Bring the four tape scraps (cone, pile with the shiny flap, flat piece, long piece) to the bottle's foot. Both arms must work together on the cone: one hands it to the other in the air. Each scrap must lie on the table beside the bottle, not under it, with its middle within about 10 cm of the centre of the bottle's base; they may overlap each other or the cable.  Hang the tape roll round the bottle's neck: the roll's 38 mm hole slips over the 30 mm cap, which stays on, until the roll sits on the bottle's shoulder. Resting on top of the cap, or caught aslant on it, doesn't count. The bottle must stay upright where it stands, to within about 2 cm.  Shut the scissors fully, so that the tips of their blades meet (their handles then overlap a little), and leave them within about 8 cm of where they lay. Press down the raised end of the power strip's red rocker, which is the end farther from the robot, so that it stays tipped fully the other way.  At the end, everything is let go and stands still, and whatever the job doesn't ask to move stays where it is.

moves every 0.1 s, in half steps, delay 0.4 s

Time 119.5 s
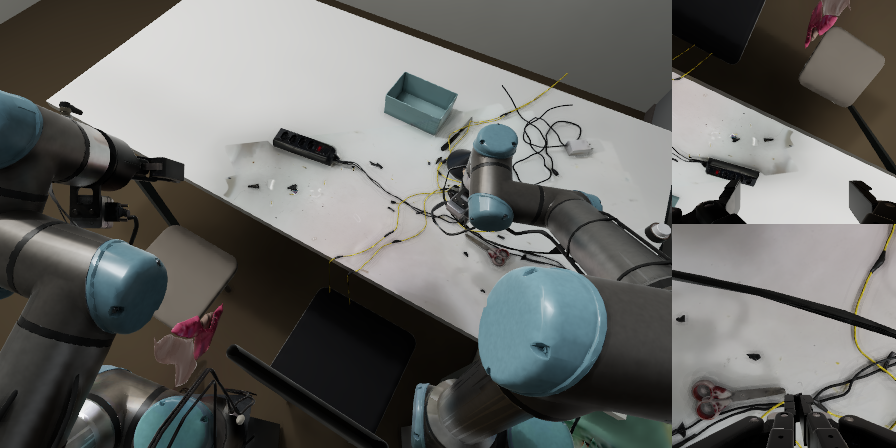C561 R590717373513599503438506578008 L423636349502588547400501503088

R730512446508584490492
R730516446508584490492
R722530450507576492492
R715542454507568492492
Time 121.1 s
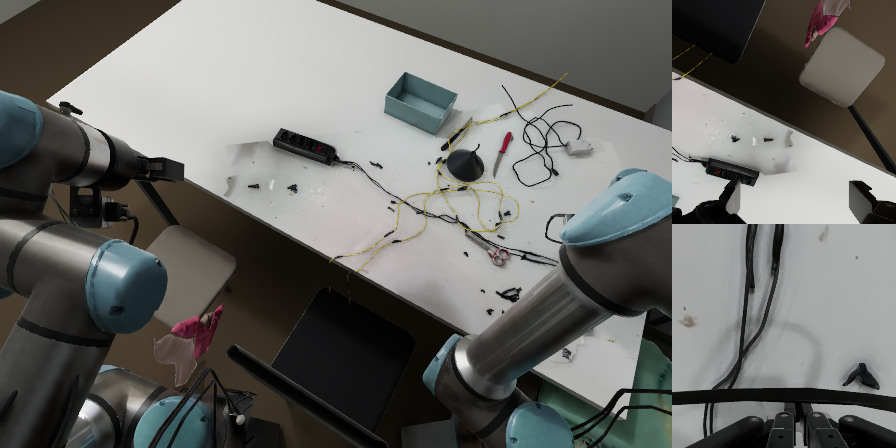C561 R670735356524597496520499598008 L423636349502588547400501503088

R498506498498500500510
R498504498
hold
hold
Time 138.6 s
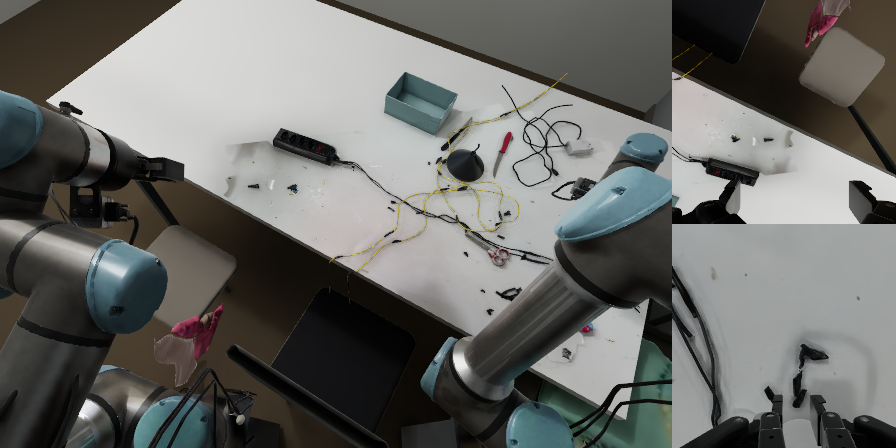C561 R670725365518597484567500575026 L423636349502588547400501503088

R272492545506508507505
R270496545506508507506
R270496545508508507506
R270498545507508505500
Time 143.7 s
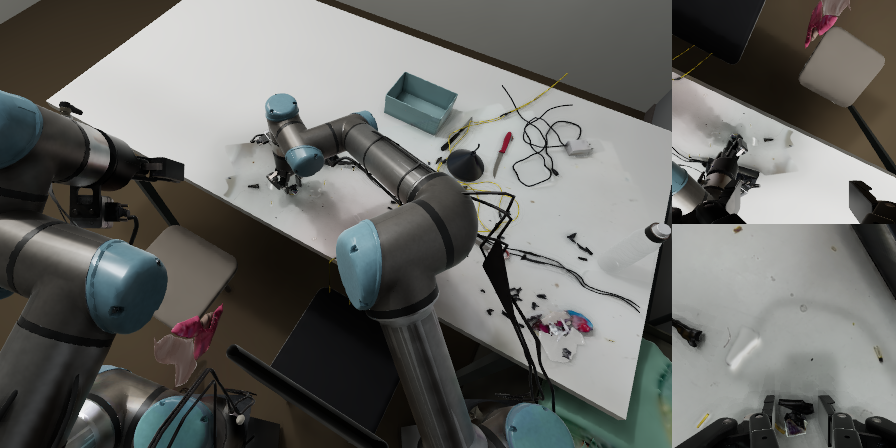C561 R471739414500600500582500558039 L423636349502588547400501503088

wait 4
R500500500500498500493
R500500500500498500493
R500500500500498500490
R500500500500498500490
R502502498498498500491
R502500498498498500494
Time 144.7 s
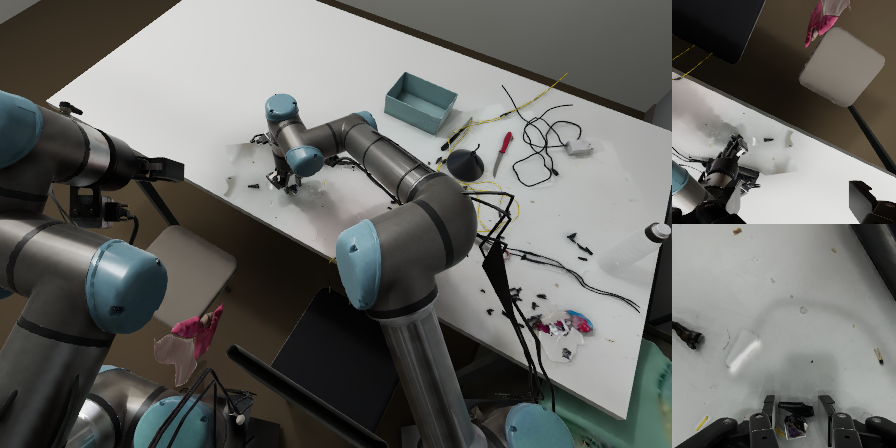C561 R470739414500600500582500558039 L423636349502588547400501503088

R502500498498498498469
R502500498498500498470
R502500498500500498471
R502500498500500500473
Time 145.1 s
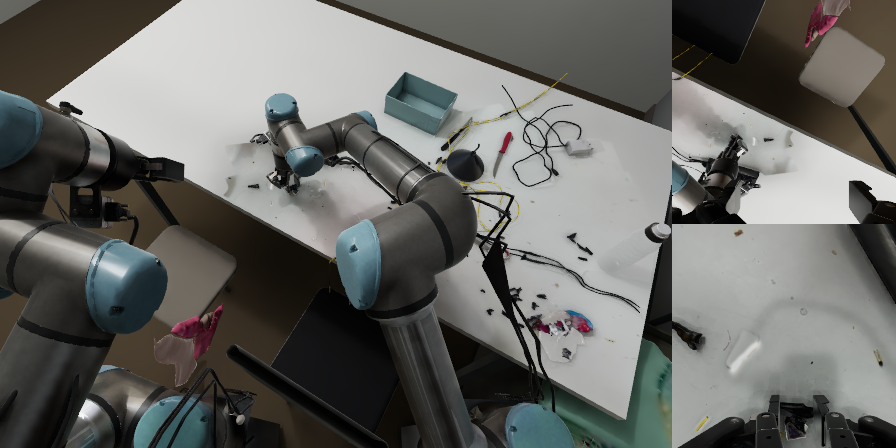C561 R470739414500600501581500558030 L423636349502588547400501503088

R502500498500500500474
R502500498500500500475
R502500498500500500475
hold
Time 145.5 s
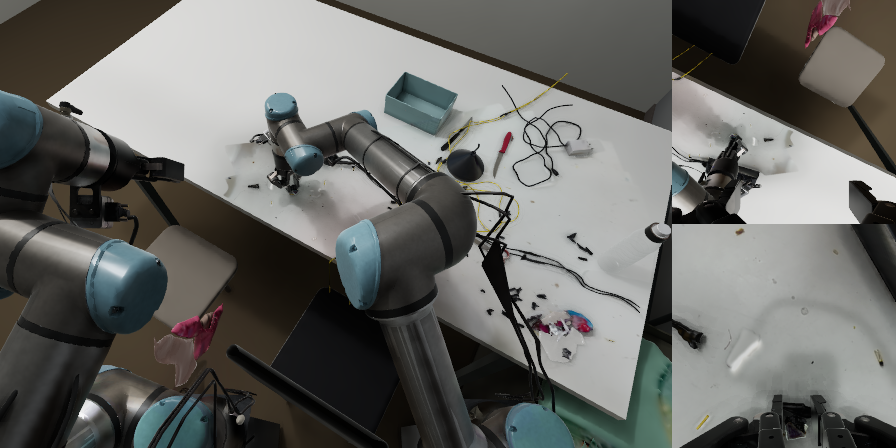C561 R470739414500600500581500558026 L423636349502588547400501503088

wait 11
R502490498
R502480498
R503450495
R505418495
R538388486500492498490
R570370475500486498490
R622390457499478496490
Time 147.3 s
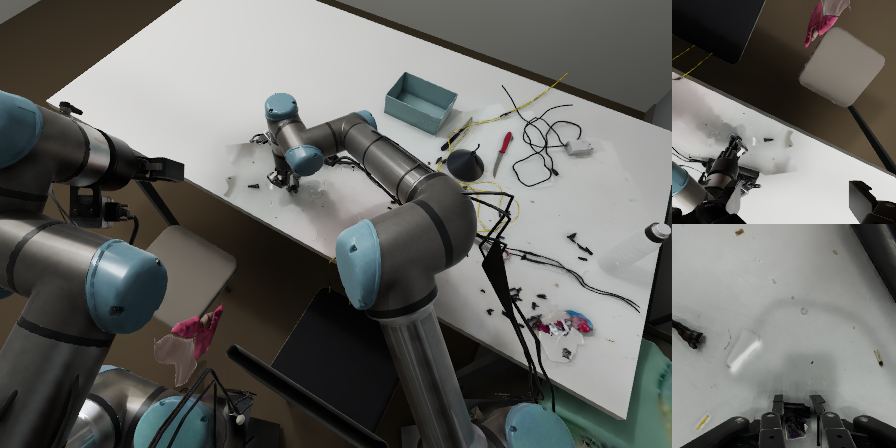C561 R470738414500600500581500558025 L423636349502588547400501503088

R663418440499470494490
R691446428498464492490
R706466423498462492490
R716478419498460492490
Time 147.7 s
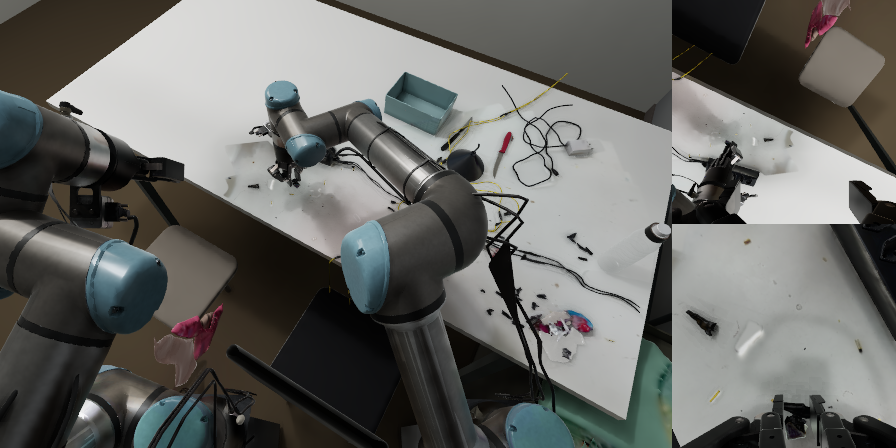C561 R474727413501600500580500560025 L423636349502588547400501503088

R719482416498460492490
R721486415496458493490
R721486415496458493490
R721488413496458491490
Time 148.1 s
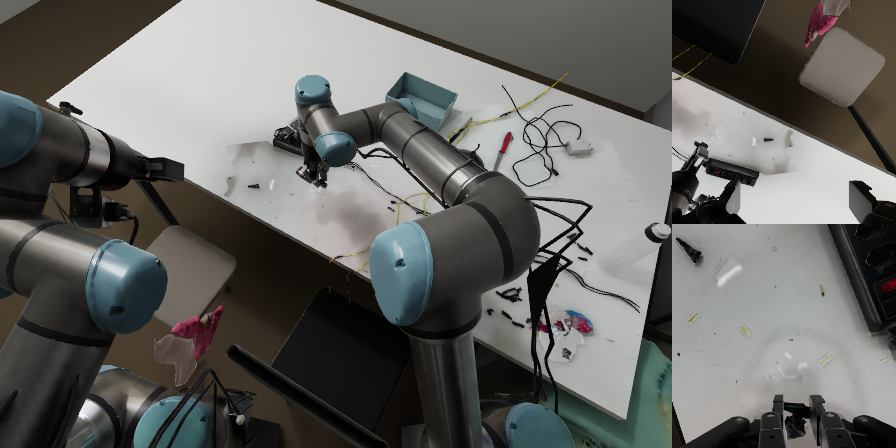C561 R495720405503600499571498571025 L423636349502588547400501503088

R721490413498458490490
R721492413498458490490
R721492413498458492490
R721494413498458492490
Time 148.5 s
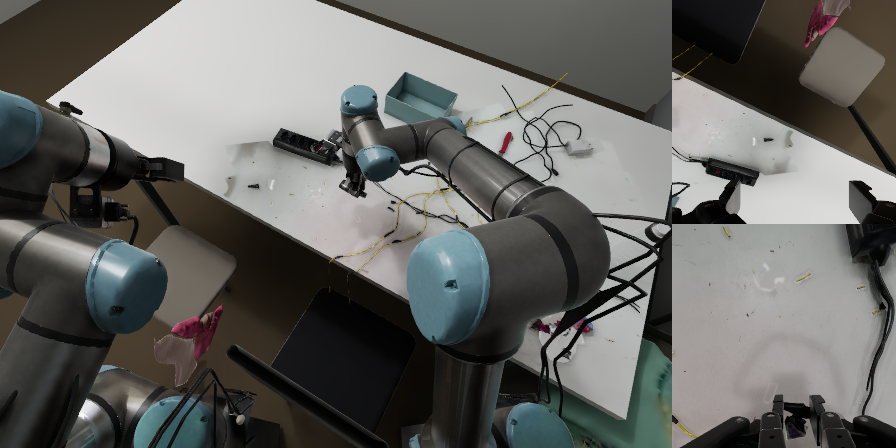C561 R521718395507600499557497582025 L423636349502588547400501503088

R721494413498458492490
R721496413498458492490
R721496413498458490490
R721498413498458490490
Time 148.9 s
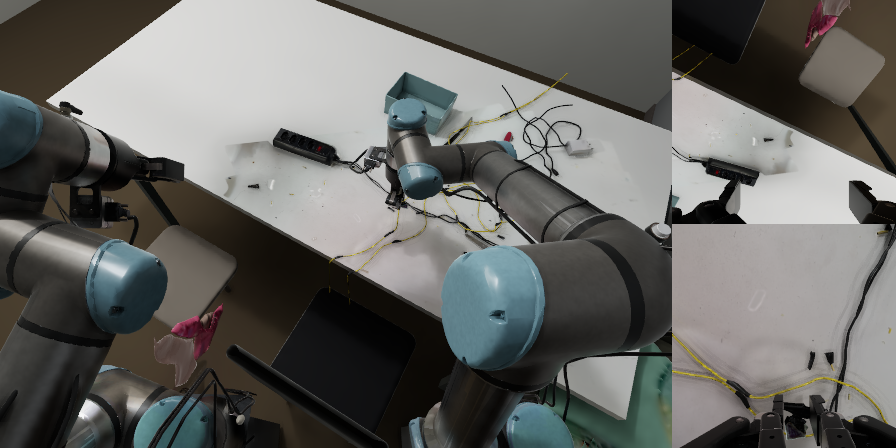C561 R548717386510599499542496591025 L423636349502588547400501503088

R721500413498458490490
R721500413496458491490
R719502414496458491490
R718502412496460493490
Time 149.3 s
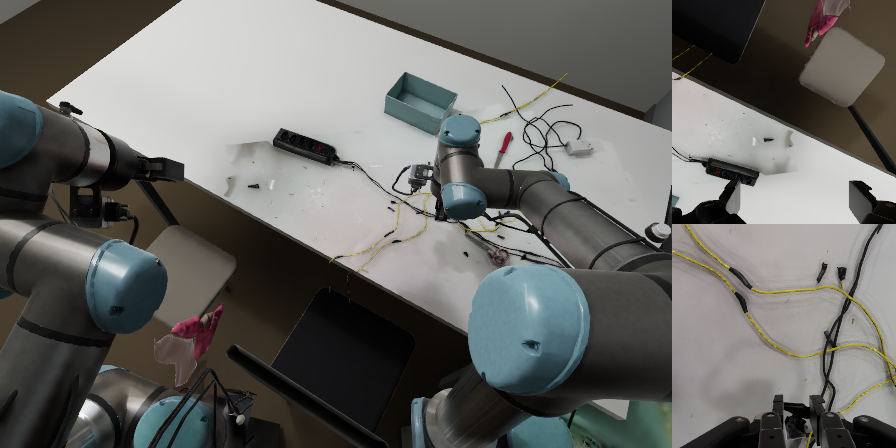C561 R574717376514599501525496597025 L423636349502588547400501503088

R718502412496460493490
R718504412498458492490
R718504412498458492490
R719506414498458490490
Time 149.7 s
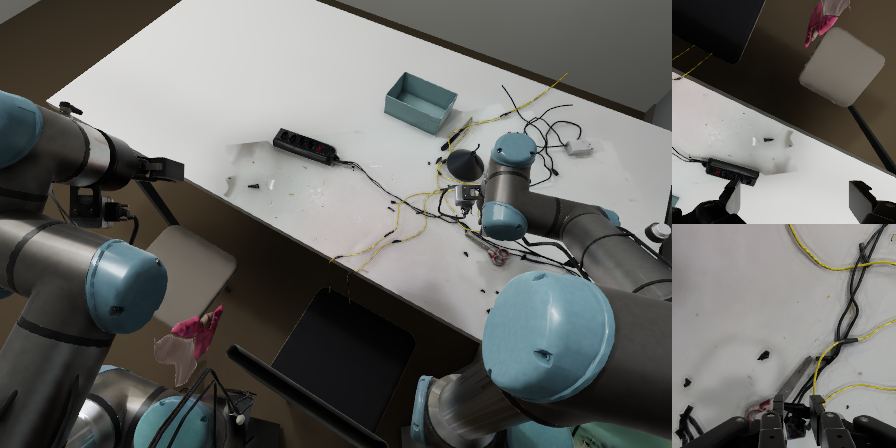C561 R601717366517599502507497600025 L423636349502588547400501503088

R719506414498458490490
R713520423498462490490
R705536435498466492490
R675562458497474495490
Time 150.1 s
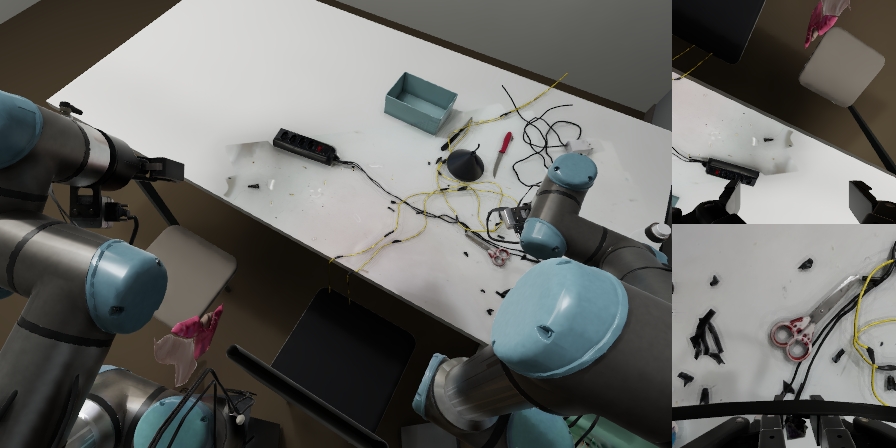C561 R627718356519598504490498599025 L423636349502588547400501503088

R649582480497482497490
R614586496500490498490
R587586506
R557572506
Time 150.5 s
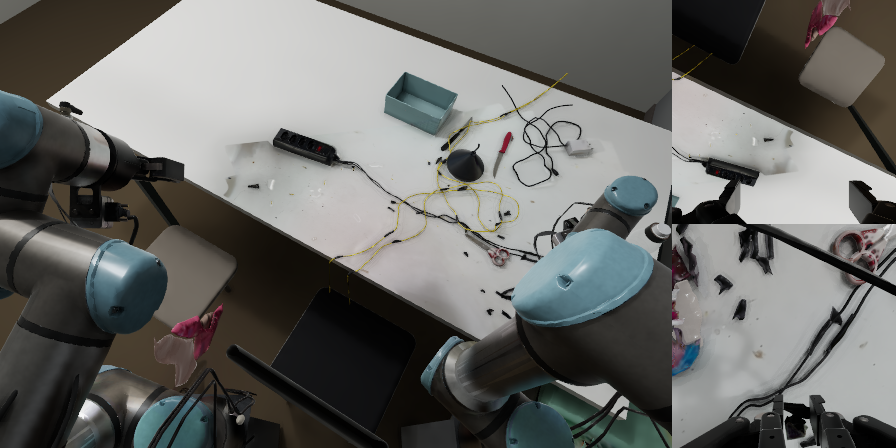C561 R653720348522597507474499597025 L423636349502588547400501503088

R534558505
R519538502
R510522500
R506510499500500500514
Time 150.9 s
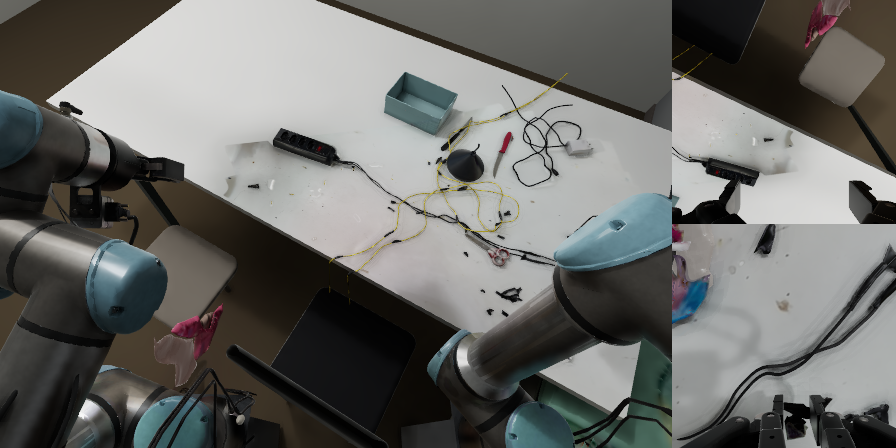C561 R668730346522597508469500595025 L423636349502588547400501503088

R502504500500500500514
R502502500500500500514
R500500500500500500514
R500498500500500500514
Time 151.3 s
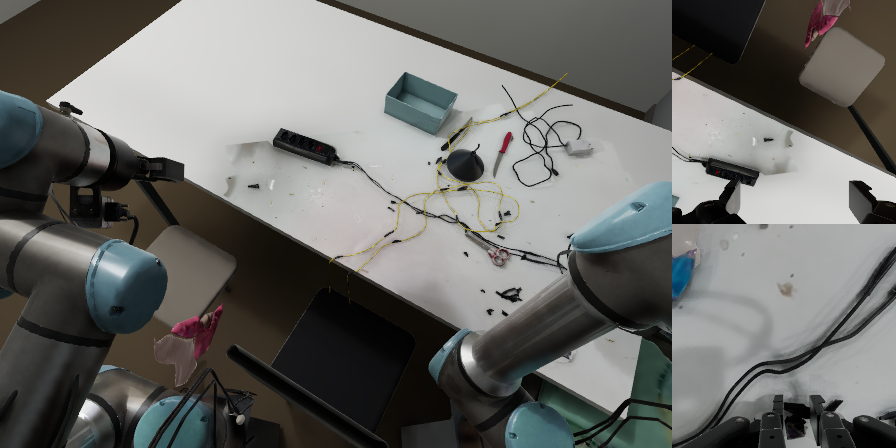C561 R671735347523597508468500595025 L423636349502588547400501503088

hold
hold
hold
R498488500 L506506507
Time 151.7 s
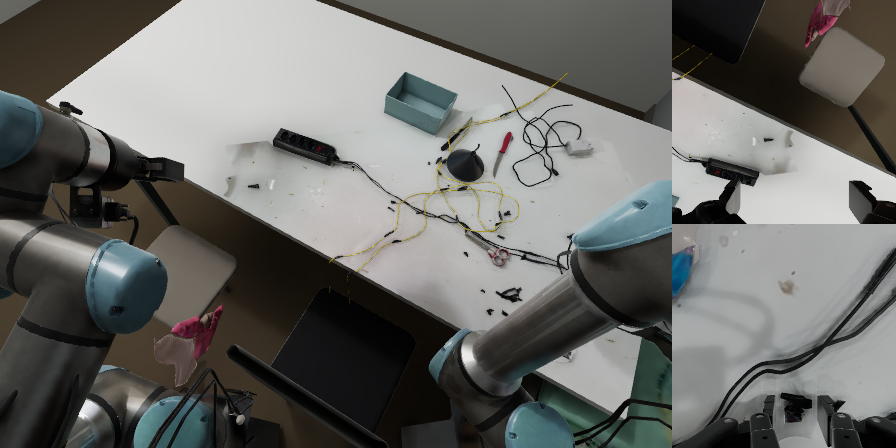C561 R671736347523597508468500595038 L423636349502588547400501503088

R498478500 L509512514
R494448499 L524528536498504500493
R490422500 L538544555496506501493
R459392507503488497500 L559568583494510501485
R429370513507480496500 L577588608494514501485
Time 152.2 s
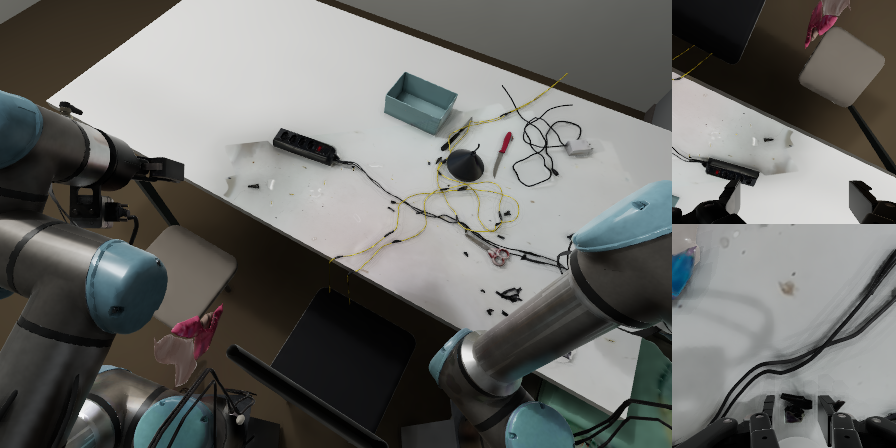C561 R671736347522597508468500595039 L423636349502588547400501503088

R381380526513462495500 L591606630492516502479
R342396536517446492500 L601618644492518502482
R311416545521434491500 L606626651492518502477
R292432551525426491500 L609630656490518502481
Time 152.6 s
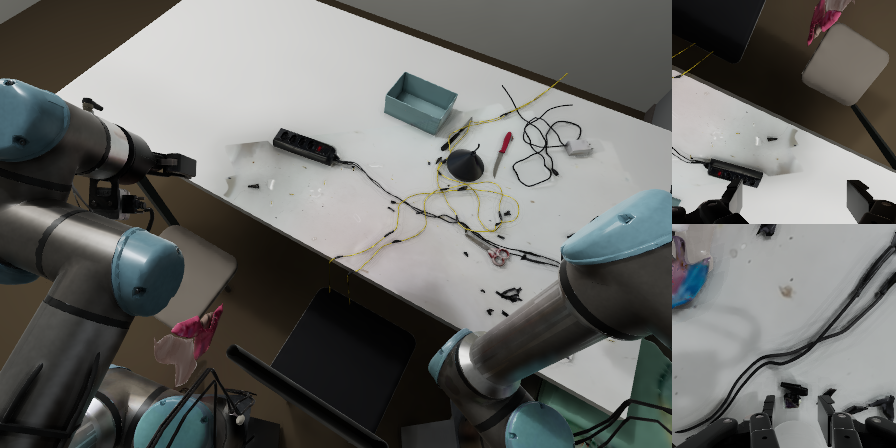C561 R669727347523597508467499595039 L427640355503589546400501505083

R285440555527420490500 L611632656491518504476
R279444556528416490500 L612630660491520504481
R277446556530414487500 L614630659493520504477
R276446554530412487500 L614630659492520502481
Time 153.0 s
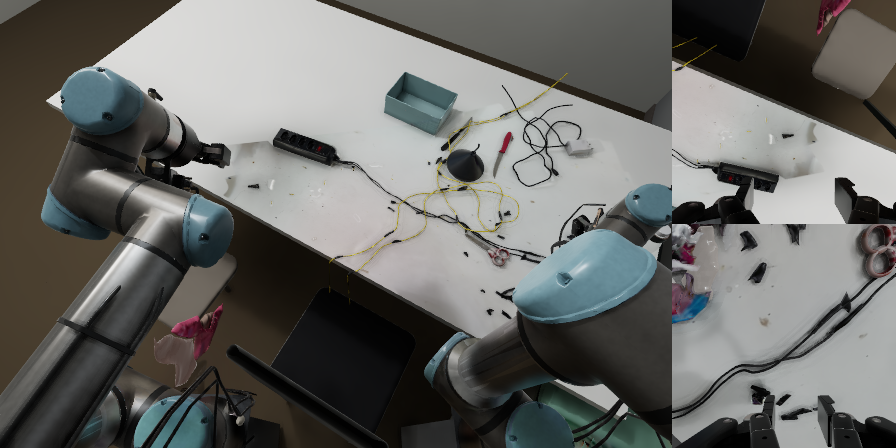C561 R653714351523596519449495586039 L439653371505590543401500512066

R274446555530410487495 L614632659492520502477
R274446555530410487495 L615632661492518502482
R274446553530410487494 L613632662490518502476
R274448553530410487490 L613632662490518502481
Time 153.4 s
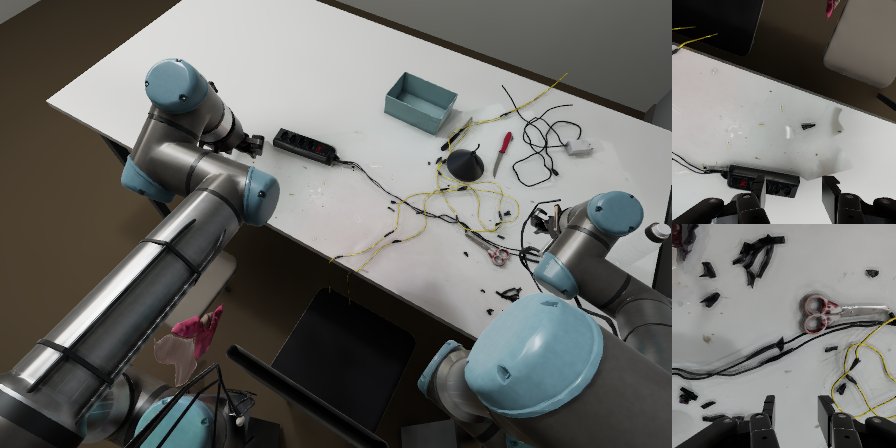C561 R627707358517591537423489563039 L452669390507592539402499520047

R274448553530410489500 L613632662490520502477
R274448553530412489500 L614632659490520502481
R278448550528416490500 L609636654492518502480
R284448551527420490500 L605638647494516501485
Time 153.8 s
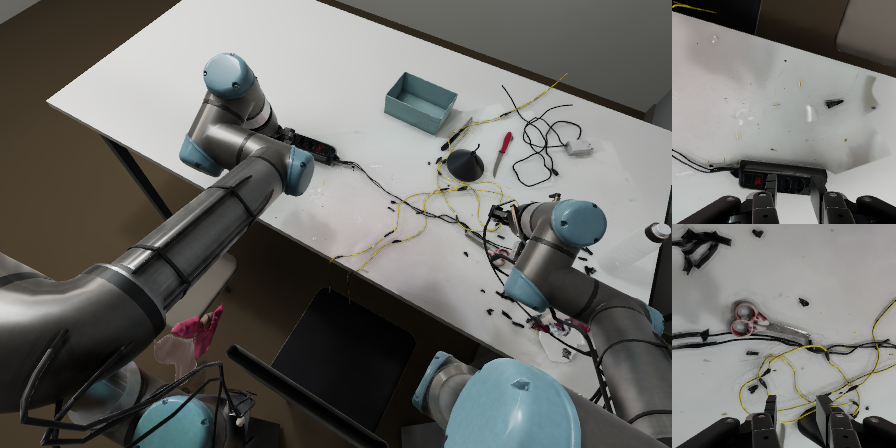C561 R600700365505585552405487529035 L465684410509593535404499527029

R303452547525428491500 L591634628494512501487
R321456541523436491500 L579630610496508501492
R350464534519446492500 L562616587498506500495
R373470529515456495500 L550602569
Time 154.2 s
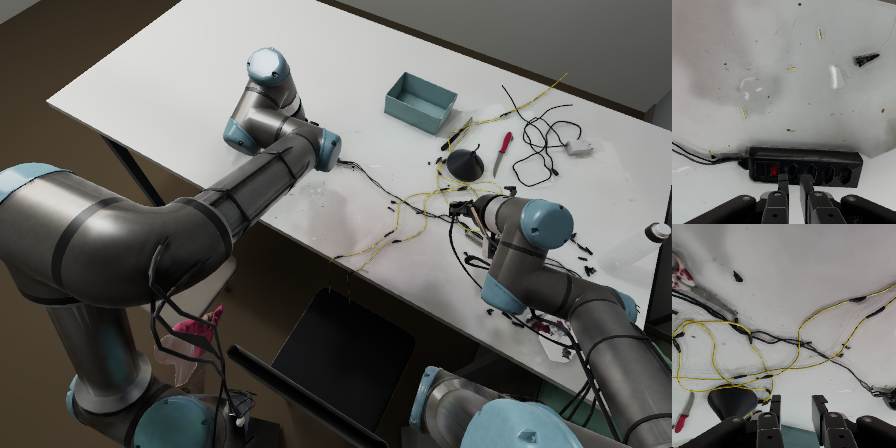C561 R573694372487578561401491491029 L479700429511595531406500535011

R405478523511468496500 L535580550
R430484517507476496500 L526560535
R455490510506486499500 L517538521
R473494506504490499500 L511524512
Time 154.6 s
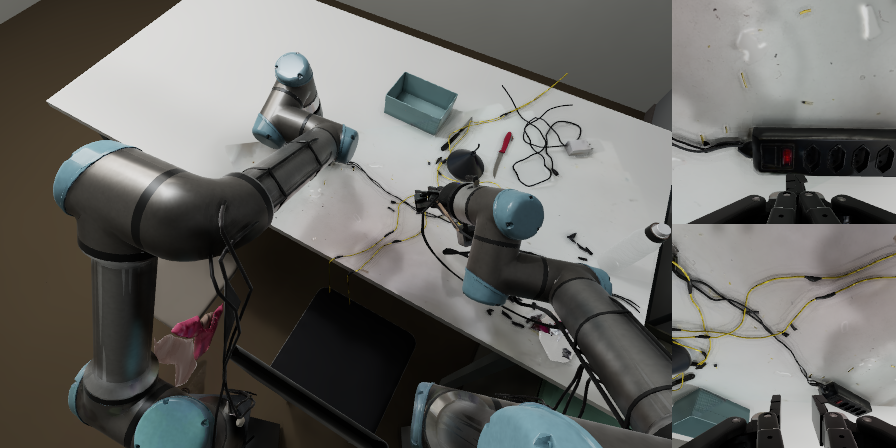C561 R551688377473573563407496464029 L488715443512595528408500538001

R484498503 L508512507
R493500504 L505506503
R497500503 L502504502
hold
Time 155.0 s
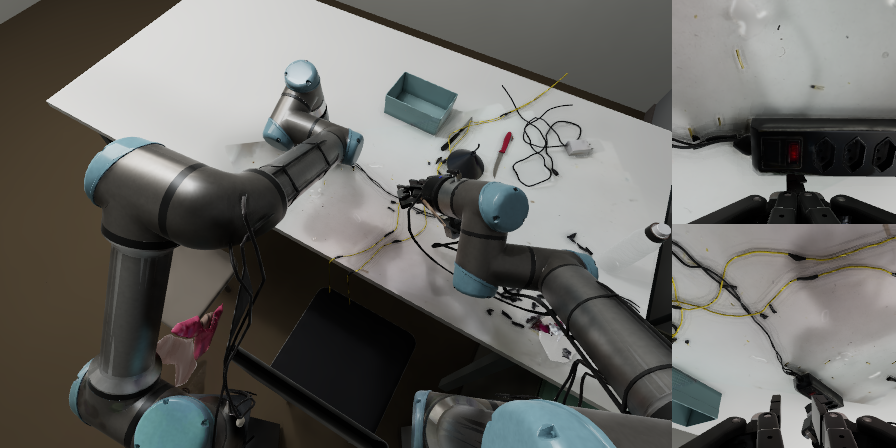C561 R542686379467571562411499454029 L492723448512595528408500539000

hold
hold
hold
hold
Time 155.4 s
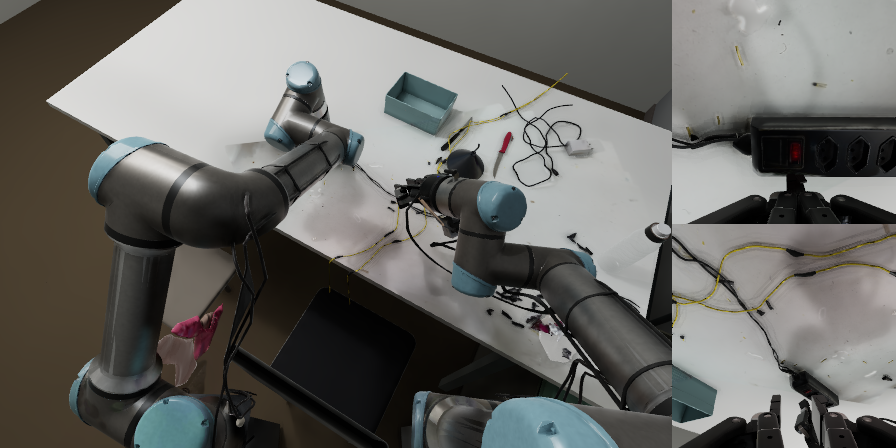C561 R541686380466571562412500452029 L492724448512595528408500539000

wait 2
L498502498
L498504498
L498504498
L497506497
L495508497
L495508495
L495508495
L495508495
L493508495
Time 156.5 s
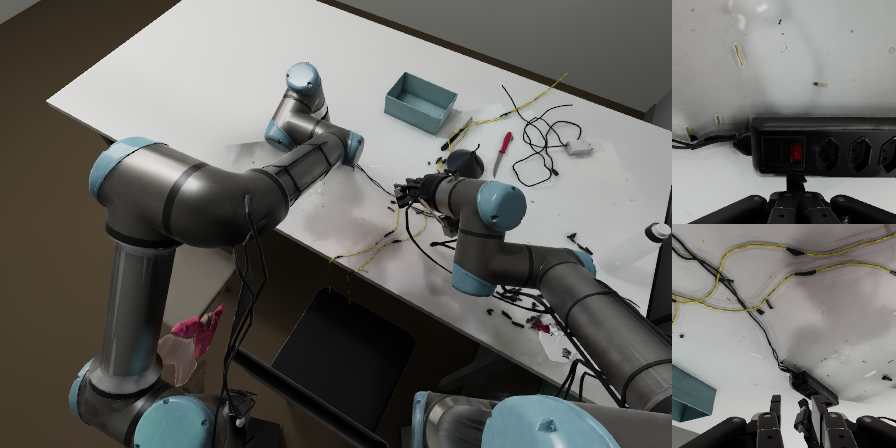C561 R541686380466571562412500452029 L492725448512595529408500539000

L493508497
L493506497
L493506497
L496506499
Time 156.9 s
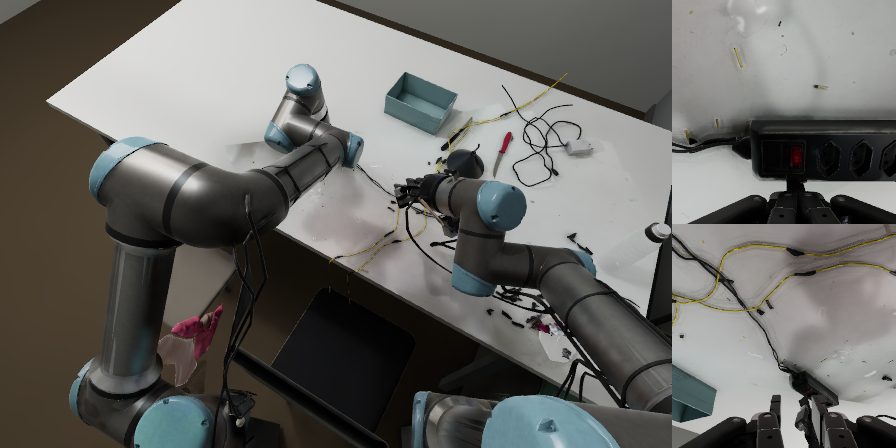C561 R541686380466571562412500452029 L492726448512595528408500539000

L496506499
L496506499
L496508499
L496508499
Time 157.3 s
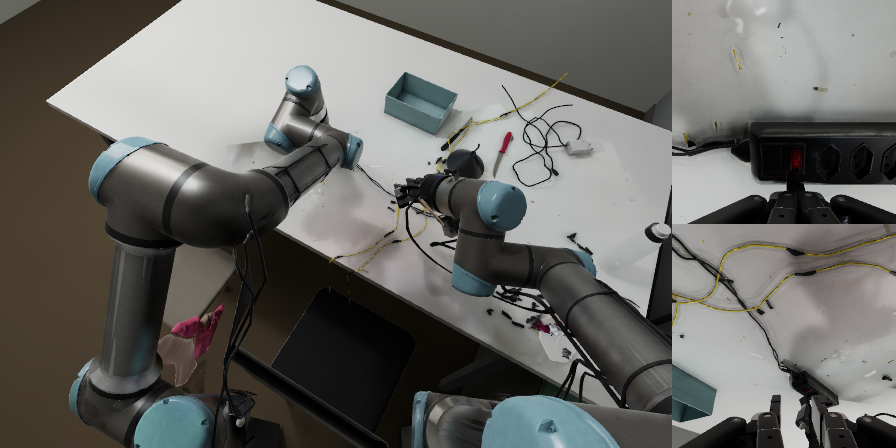C561 R541686380466571562412500452029 L492726448512595528408500540000

L496508499
L496508499
L496508499
L496508499
L496508501
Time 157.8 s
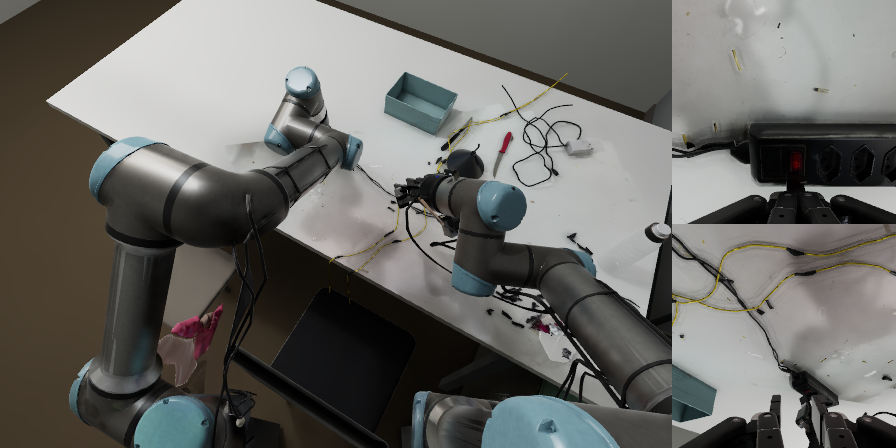C561 R541686380466571562412500452029 L492727447512595529408500540000

L496508501
L496508501
L496508501
L496508499
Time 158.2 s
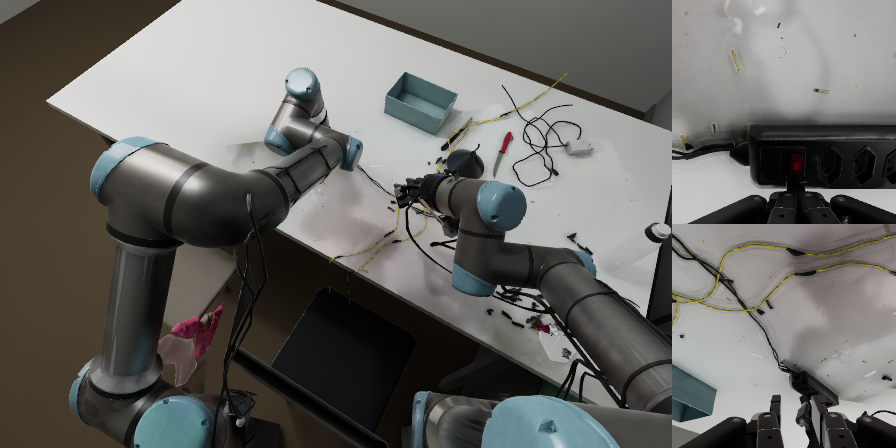C561 R541686380466571562412500452029 L492727447512595529408500540000

L496508499
L496508499
L496508499
L496508499
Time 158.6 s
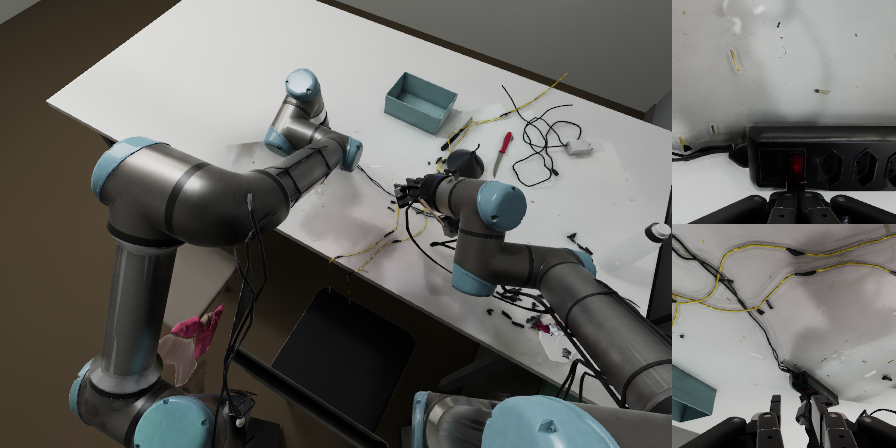C561 R541686380466571562412500452029 L492728448512595528408500540000

L496508499
L496508499
L498508498
L498508500
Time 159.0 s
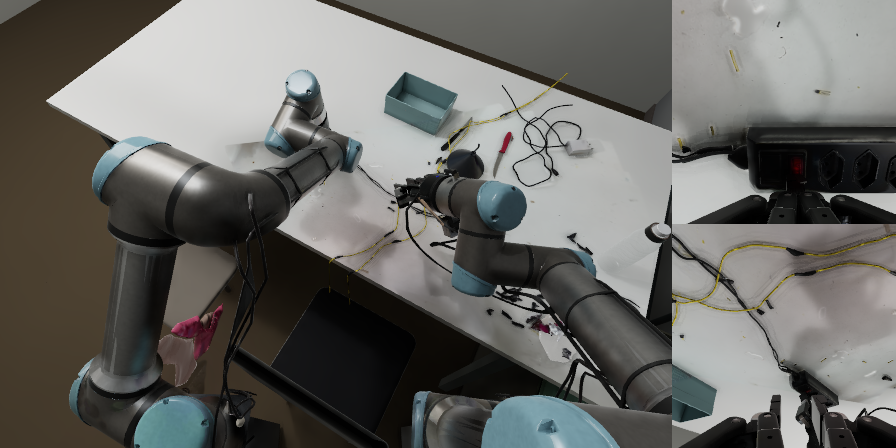C561 R541686380466571562412500452029 L492729447512595529408500540000

L498508498
L500500500
hold
L500498500
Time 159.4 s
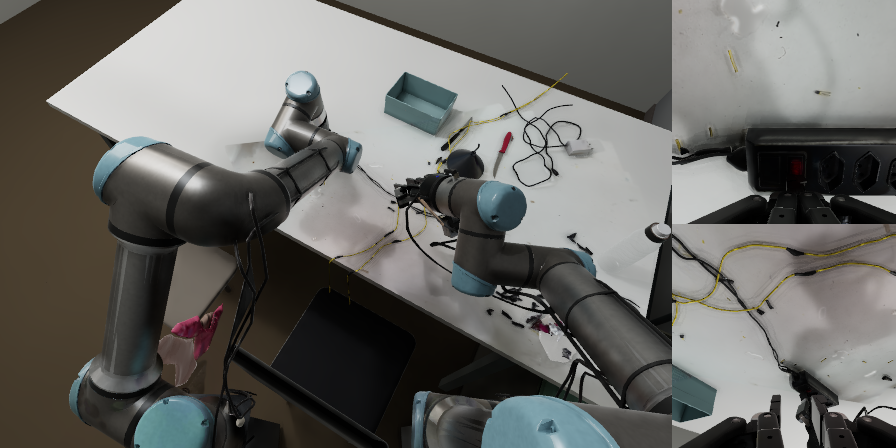C561 R541686380466571562412500452029 L492730448512595529408500540000

hold
hold
hold
hold
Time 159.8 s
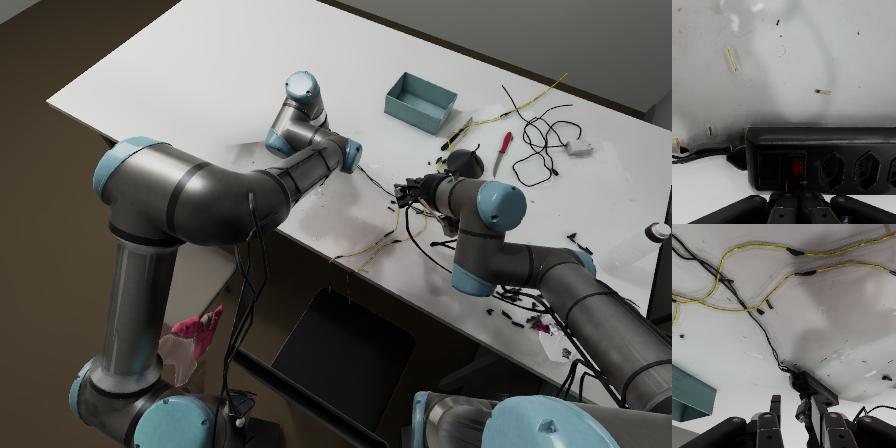C561 R541686380466571562412500452029 L492730448512595529408500540000

L500488500498502500500
L500476500497506503500
L488450490490520508500
L477424480482532512500
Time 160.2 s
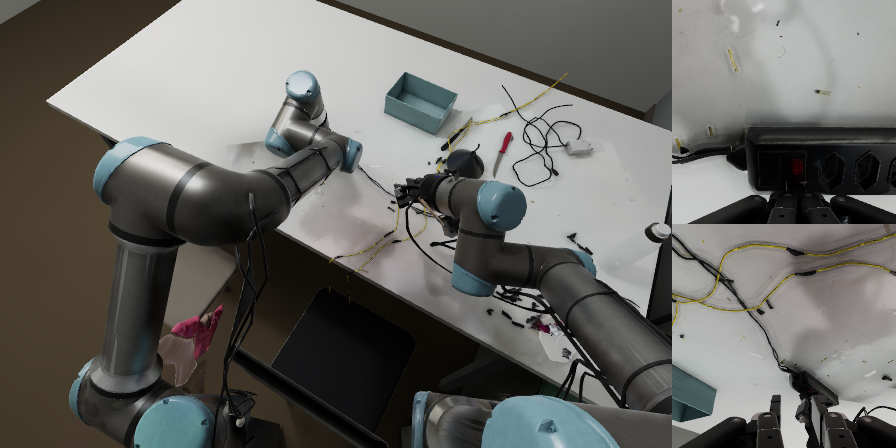C561 R541686380466571562412500452029 L492730448512595528408500539000

L438422450476554520514
L402428423469574525512
L369446397467592528520
L348462382467604530520
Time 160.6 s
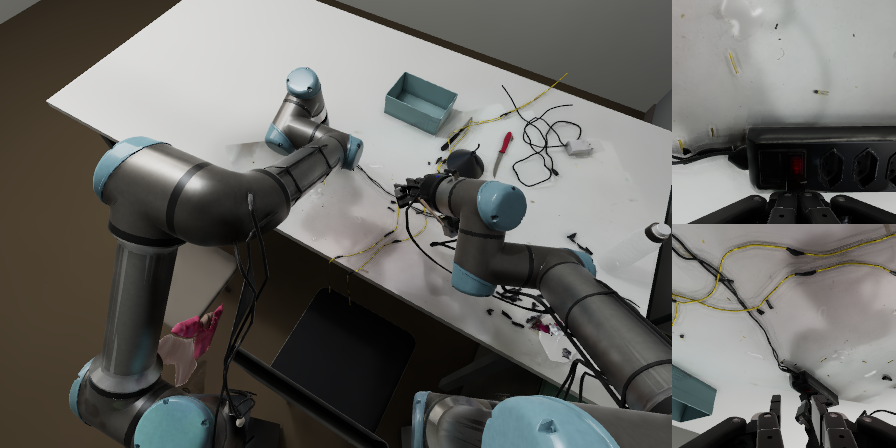C561 R541686380466571562412500452029 L491728447511596526409499542000

L342484376474612524520
L342502375481616518513
L354522384488610511514
L365538394493602506509
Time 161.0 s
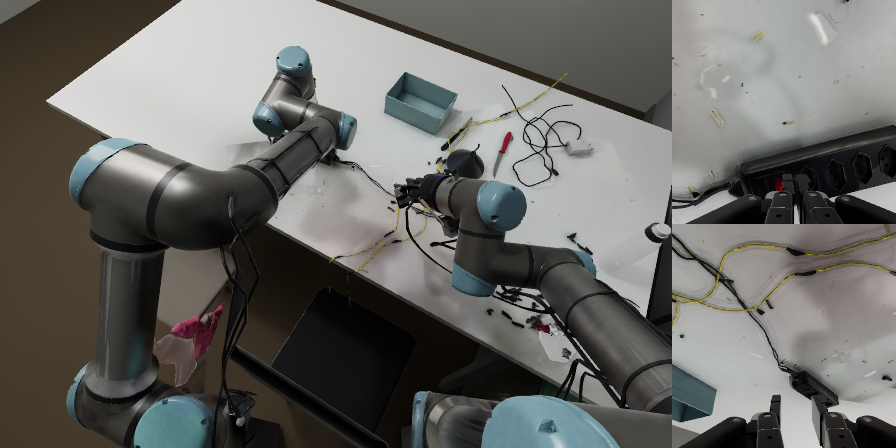C561 R541686380466571562412500452029 L482720440507599512425497566010

L387550412498584502507
L407556428500566502500
L431550447500546500500
L451542462500532500500
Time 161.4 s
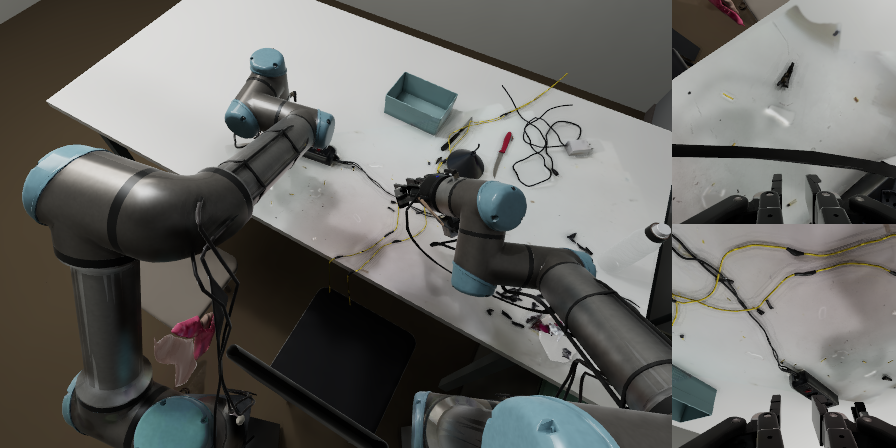C561 R541686380466571562412500452029 L463720425501600501463500593025

L468528476500518500500
L481516486502510500500
L490506494
L495502497
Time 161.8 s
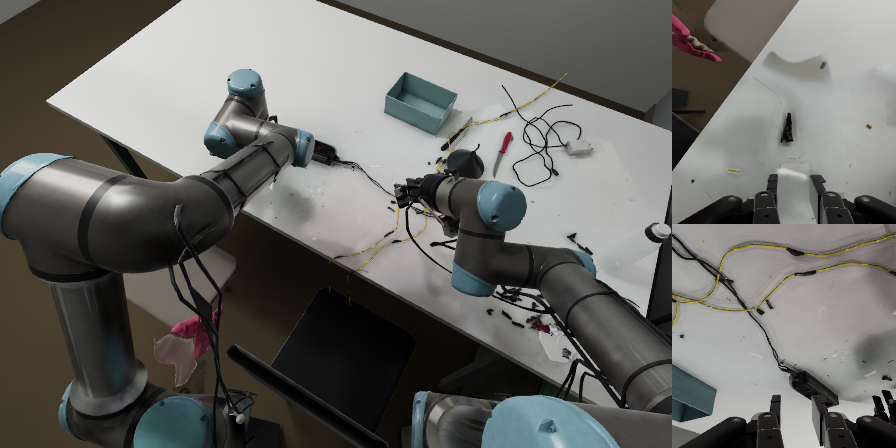C561 R541686380466571562412500452029 L451726416500600500492500600030

hold
hold
hold
hold
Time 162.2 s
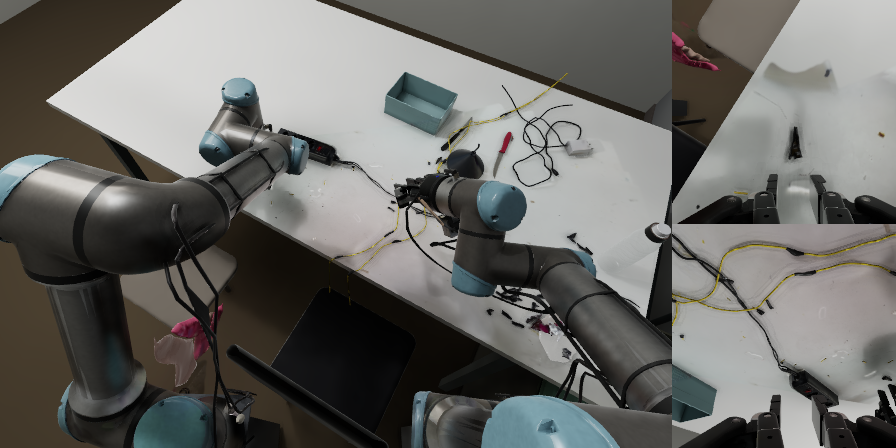C561 R541686380466571562412500452029 L449729414500600500498500600030

hold
hold
hold
hold
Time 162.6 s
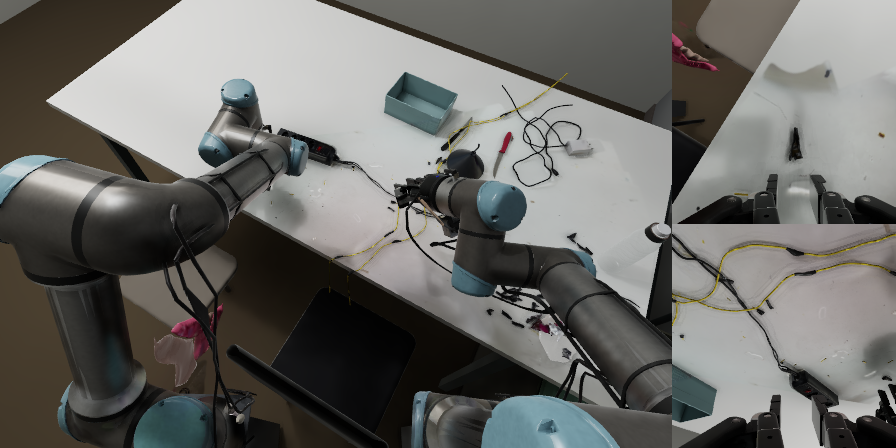C561 R541686380466571562412500452029 L448729414500600500498500600030

L494510501
L488522503
L480542504
L475562505498498500500
L477564505
L482558504
L490544502
L494530499
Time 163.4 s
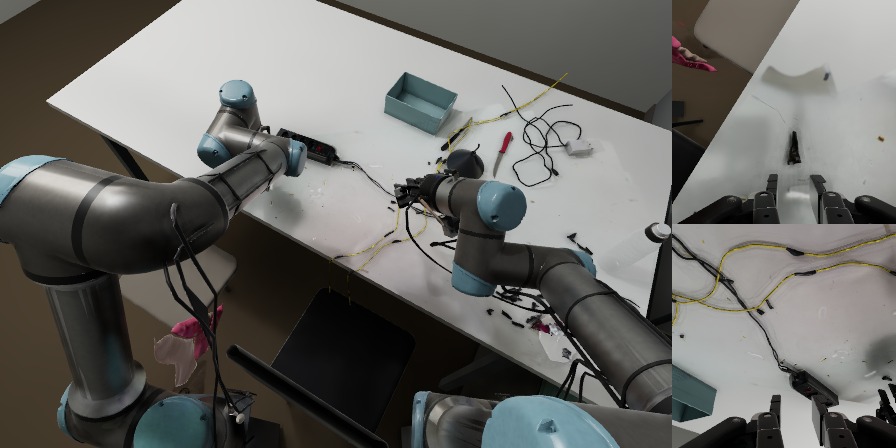C561 R541686380466571562412500452029 L447730414501600501498499600030

L498520498
L500512498
L500508498500500500470
L500506498500500500470
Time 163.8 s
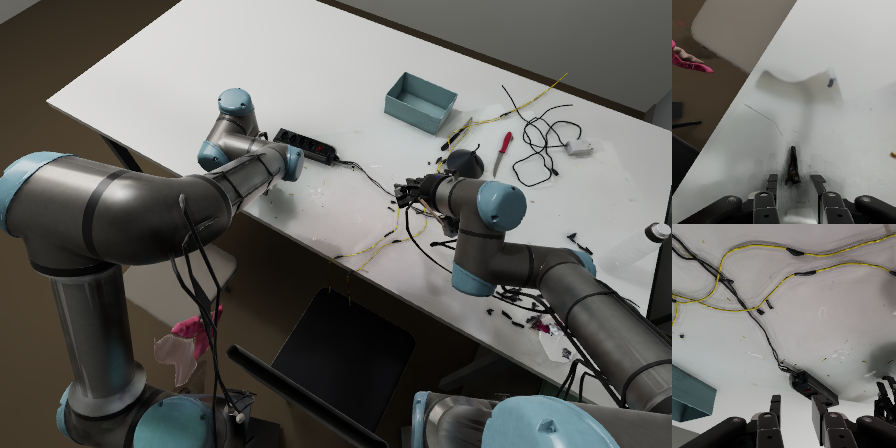C561 R541686380466571562412500452029 L445737415500600500497500600030

L500504500500500500470
hold
L500502500500500500478
L500500500500500500488
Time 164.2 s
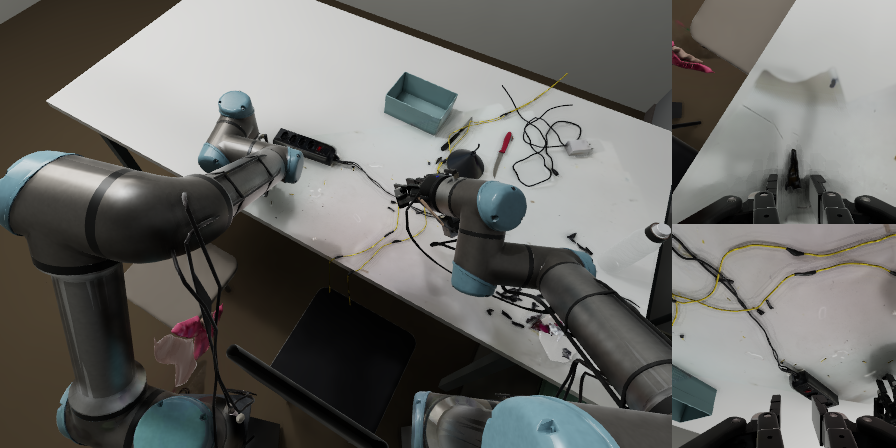C561 R541686380466571562412500452029 L445738415500600500497500600030

L500500500500500500488
L500500500500500500488
hold
hold
